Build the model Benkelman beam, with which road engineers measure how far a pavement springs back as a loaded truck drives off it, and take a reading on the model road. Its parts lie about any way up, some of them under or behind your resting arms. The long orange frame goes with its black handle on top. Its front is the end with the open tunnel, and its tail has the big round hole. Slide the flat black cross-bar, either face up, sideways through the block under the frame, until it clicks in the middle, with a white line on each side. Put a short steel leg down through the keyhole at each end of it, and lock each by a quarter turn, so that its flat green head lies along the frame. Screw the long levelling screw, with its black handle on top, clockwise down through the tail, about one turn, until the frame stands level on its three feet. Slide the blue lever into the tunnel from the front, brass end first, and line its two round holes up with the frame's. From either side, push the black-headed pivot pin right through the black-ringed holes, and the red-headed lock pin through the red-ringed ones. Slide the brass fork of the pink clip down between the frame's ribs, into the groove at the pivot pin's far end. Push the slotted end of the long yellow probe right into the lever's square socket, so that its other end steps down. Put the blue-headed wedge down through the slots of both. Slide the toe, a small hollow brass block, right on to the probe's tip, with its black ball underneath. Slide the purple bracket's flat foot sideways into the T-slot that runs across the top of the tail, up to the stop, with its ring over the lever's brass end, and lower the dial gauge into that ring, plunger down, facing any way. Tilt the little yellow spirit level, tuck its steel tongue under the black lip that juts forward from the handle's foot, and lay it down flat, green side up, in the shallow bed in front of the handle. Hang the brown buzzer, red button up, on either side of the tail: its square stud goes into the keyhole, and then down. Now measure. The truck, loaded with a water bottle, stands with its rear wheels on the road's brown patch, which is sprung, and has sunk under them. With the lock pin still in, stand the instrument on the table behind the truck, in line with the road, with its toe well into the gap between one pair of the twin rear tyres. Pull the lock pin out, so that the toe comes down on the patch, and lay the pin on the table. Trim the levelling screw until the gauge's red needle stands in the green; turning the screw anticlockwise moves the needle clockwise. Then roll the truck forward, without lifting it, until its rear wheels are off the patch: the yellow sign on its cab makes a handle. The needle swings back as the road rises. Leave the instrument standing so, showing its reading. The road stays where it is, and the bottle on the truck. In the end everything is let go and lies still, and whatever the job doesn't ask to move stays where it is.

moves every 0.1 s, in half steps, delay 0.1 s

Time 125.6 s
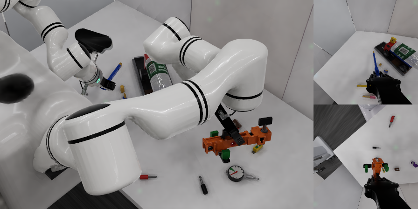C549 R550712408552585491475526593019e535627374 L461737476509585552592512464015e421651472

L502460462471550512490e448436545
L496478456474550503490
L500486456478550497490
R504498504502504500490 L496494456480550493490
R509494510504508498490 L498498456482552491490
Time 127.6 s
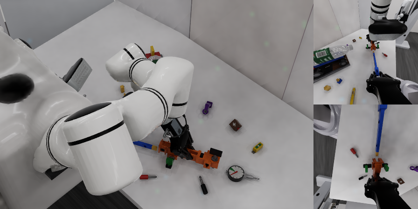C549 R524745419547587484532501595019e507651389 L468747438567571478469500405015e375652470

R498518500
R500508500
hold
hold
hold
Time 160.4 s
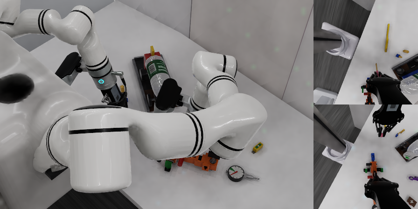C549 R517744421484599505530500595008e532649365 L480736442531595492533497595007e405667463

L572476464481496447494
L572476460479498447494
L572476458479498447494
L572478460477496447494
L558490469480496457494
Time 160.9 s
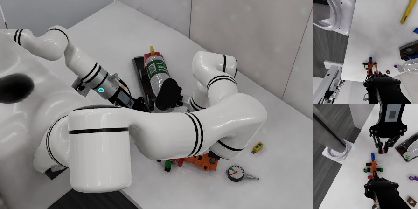C549 R517744421484599505530500595008e532649365 L497731433568571479531497595007e388674454

L545502480484496469494
L524514493493498484494
L508520504
L502512504
hold
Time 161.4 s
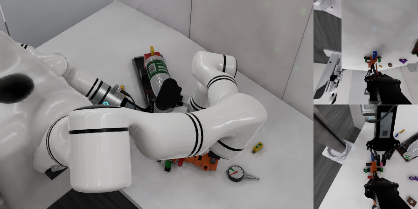C549 R517744421484599505530500595008e532649365 L507732428583550474530500595007e387674453

hold
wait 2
L500502502
L498502504500500502494
L498504502
L500506502
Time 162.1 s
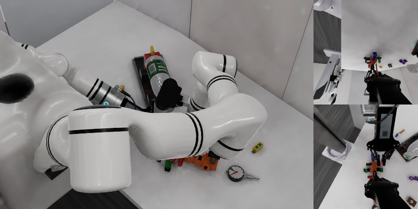C549 R517744421484599505530500595008e532649365 L507732428582551474530500595007e387674454

L500508500
L498512500e502504496
L498512498e502504494
L500510496
L500510494
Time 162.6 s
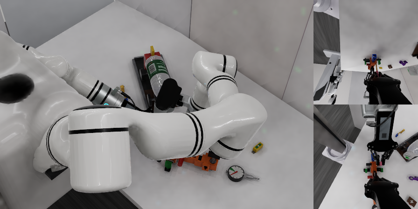C549 R517744421484599505530500595008e532649365 L506735428582551474530500595007e388674454

L500510496
L500510496
L502510498
L502512498
L502512498
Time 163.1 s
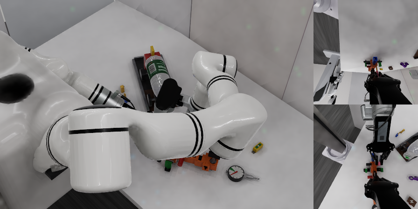C549 R517744421484599505530500595008e532649365 L506737428582551474530500595007e389674454

L500510498
L500508498e509494512
L500506500e509494514
L502502500
hold
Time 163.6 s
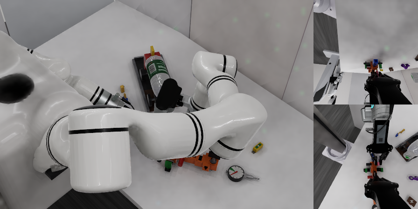C549 R518744421484599505530500595008e532649365 L506740428582551474530500595007e390674455

hold
hold
hold
L500500500502500502514e505492514
L498498500e505490514
hold
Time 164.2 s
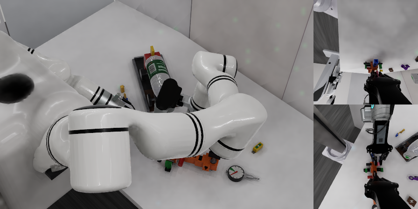C549 R518744421484599505530500595008e532649365 L506740428582551474529501596013e391673456

L498498502500500500495
L492496500500500500493
L488492503500500500495
L474486507
L465480512
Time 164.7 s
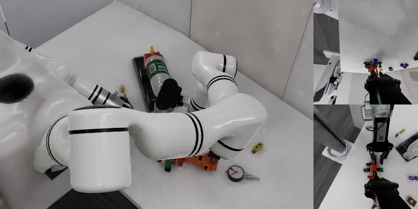C549 R517744421484599505530500595008e532649365 L505738428582551474530500595013e389672457

L467486512
L476492509
R500492500 L488484505
R500482500 L494476502
R504464500500504500493 L498456500
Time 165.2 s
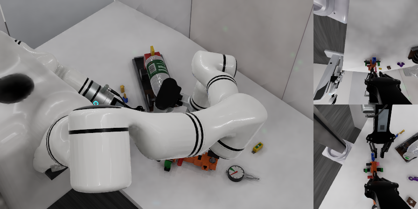C549 R517743421483598505530500596008e533648365 L499733430582551474530500595013e382670458

R508452502500508500493 L498442498
R522464503500530498493 L500452500
R534480502500552498493 L498470502
R542496502500562498493 L498486502
R546500504500568498493 L500496502
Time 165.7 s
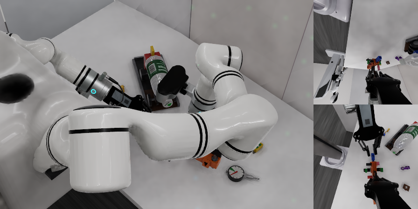C549 R520735422485598509555500583008e536646362 L499723430582551474531500595013e379671455

R544502504500570498493 L498502504
R544502504500570498493e497520478
R542506504500566498493e493524482
R536510500500562500493
R520522499500540500493
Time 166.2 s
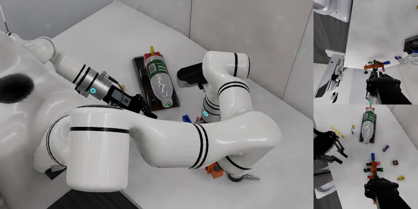C549 R531736423494599516594500533008e536649357 L499723430582552474530500595013e378671455

R514532501500520498493
R502530500500508500493
R500520500
R500514500
R502514500
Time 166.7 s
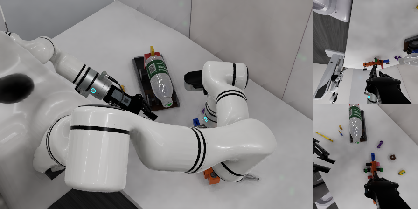C549 R533742423497598517598500519008e534652356 L499723430582552474530500595013e378670455

R502510500
R502508500
R502504500
hold
hold
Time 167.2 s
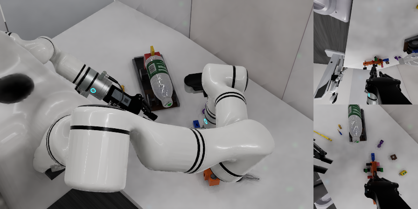C549 R533743423497598517598500519008e534653356 L499723430582552474530500595013e378670455

hold
R500500500500498498514
hold
hold
R502500498498500500495
R502494496498500500493
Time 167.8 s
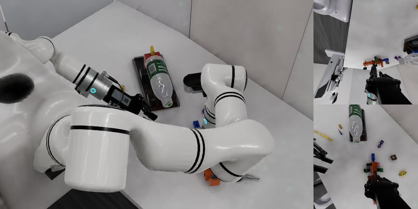C549 R533743423497598517598499520020e534653356 L499723430582552474530500595013e378670455

R498486496500500500495
R502470496
R505458490
R507464490
R508474494
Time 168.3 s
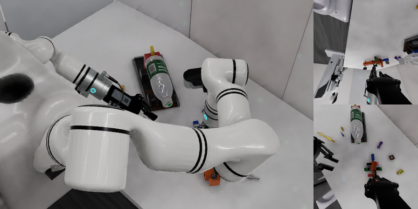C549 R533738422497598517598500520014e535651355 L499723430582552474530500595013e378670455

R520490499502514498500
R532502504504528494500
R560516507509550489505
R577524512515566487505
R583528512521570487507
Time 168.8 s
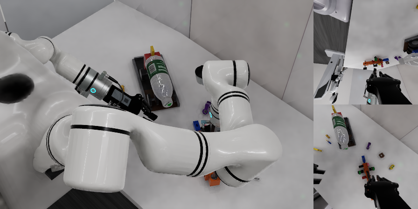C549 R542737424507597522599494491017e535652352 L499723430582552474530500595013e378670455

R579526514525568489500e465554480
R579528512528568493506e457560482
R575532510530568494505
R556524507524550495505
R536516508518532495500
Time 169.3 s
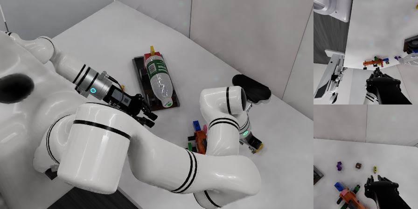C549 R564743427533589532574497433026e527664348 L499723430582552474530500595013e378670455

R518508505508516498500
R504506500
hold
hold
hold
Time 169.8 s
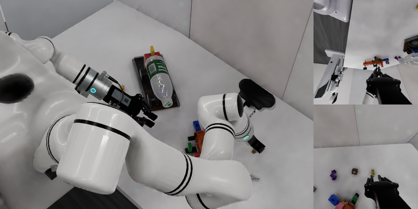C549 R567745428537587533566500425027e524667348 L499723430582552474530500595013e378670455

R504506504
R506516508
R511526513502500500495
R513534517502498500495
R511530515
R507524516
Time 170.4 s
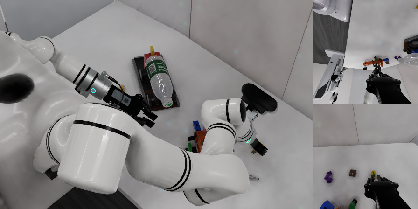C549 R570751429538587533566499425024e523667351 L499723430582552474530500595013e378670455

R503514512
R502510506
R500504506500500502495
R500502504500500502495
R500502504500500500491
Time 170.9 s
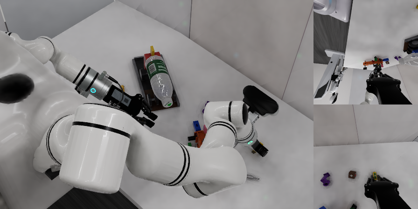C549 R571754431537587533567500425020e523666355 L499723430582552474530500595013e378670455

R500502502500500500494
R498500502500500500483
R500500502500500500486
R500500500500500500489
R500500500500500500489
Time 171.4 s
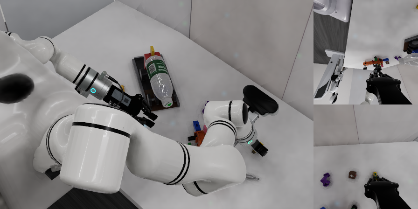C549 R571755431537587533567500425011e523666355 L499723430582552474530500595013e378670455

R500500500500500500489
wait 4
R500492500
R500482500
R496460498500496500490
R492444492498492500490
R465432490490472503490
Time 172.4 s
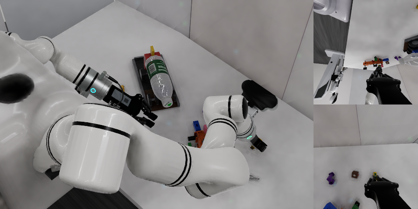C549 R569749432536587534569500427012e525665353 L499723430582552474530500595013e378670455

R439426485484454505490
R419430484482440505490
R411438481482432505490
R405456483486430507490e521474487
R403468485490428507490e514482493
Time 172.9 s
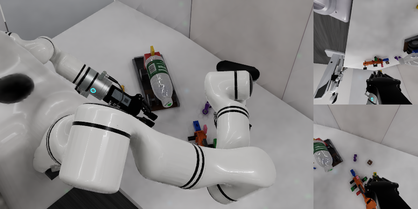C549 R549733430514593535596496471012e533657347 L499723430582552474530500595013e378670455

R397488485492428508490
R397496485496426508490
R397508487502428508490
R397516485504428508490
R397536487509430510490
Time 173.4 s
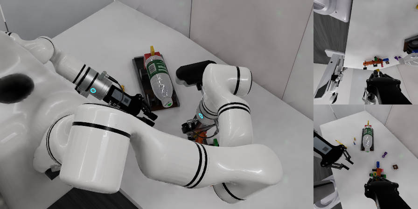C549 R523731426485594532592501539012e534655347 L499723430582552474530500595013e378670455

R393550490513430511490e468540508
R401566489515438513490e461548512
R403572491513444513490
R436564493509466510490
R460550500504484506490
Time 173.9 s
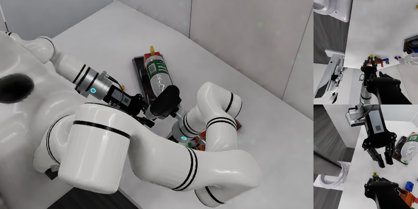C549 R499746423461588526555500583012e528663349 L499723430582552474530500595013e378670455

R484534503502494502490
R490522501
R498512504
R498510502
R498506502
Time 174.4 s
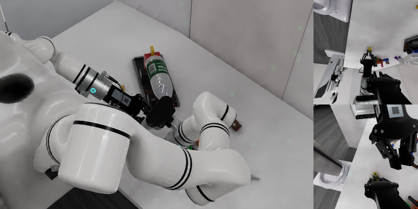C549 R496754423458587525551500586012e524666352 L499723430582552474530500595013e378670455

R496504502
hold
hold
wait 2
R500500500500500500514
R500498500
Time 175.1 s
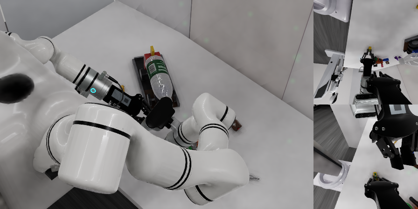C549 R496754423458587525551500586012e524666352 L499723430582552474530500595013e378670455

R500498500500500502505
hold
R504494498
R506486498
R516474493
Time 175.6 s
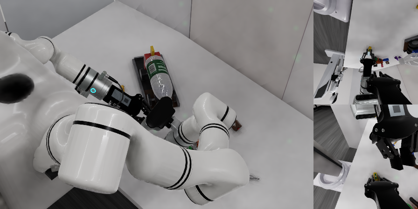C549 R496754423457587525551500586018e524666352 L499723430582552474530500595013e378670455

R523464489
R521470487
R517480489
R510490493
R506496498
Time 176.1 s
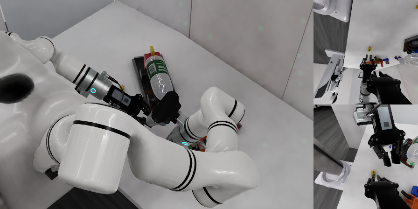C549 R499747421457587525551500586018e527664349 L499723430582552474530500595013e379671455

hold
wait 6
R516496497504512500500 L500510496504502508500
R532490494506522500500 L498520494509504518500
R563484489512542503500 L497530486516508531506
R584476490518556505500 L497542484522512543506
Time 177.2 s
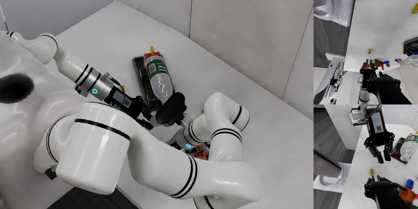C549 R504745421460585534561497579018e527664342 L498726430575561476531499595013e383672454

R595476481518562509500 L499542482524516547508
R591474483521560513500 L499542480525518549505
R589474483523560517505 L497544482523520549506
R587474483523558519505 L499542480521520549500
R565482487519544515500 L499530482514514537500
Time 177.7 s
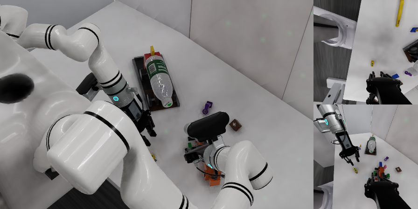C549 R527737418478572566593495537021e520667319 L496739427538591484545497589024e413670458

R542488492515530511500e459520482 L501518480507512526500e584460494
R516494499508514508500e476516497 L499510490505506514500e542472504
R500500502502504504500
R494498504
R496498504
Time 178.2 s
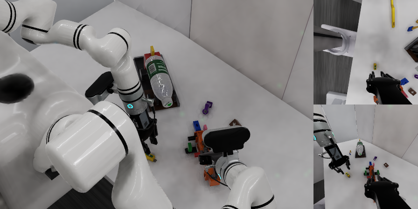C549 R535735417486565575598499519023e513670315 L496742424523597487551500586025e429664456

hold
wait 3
R498506508 L500510500
R499512516 L502520498
R495522524502498502496 L508532494
R494526532 L510540491e508498496
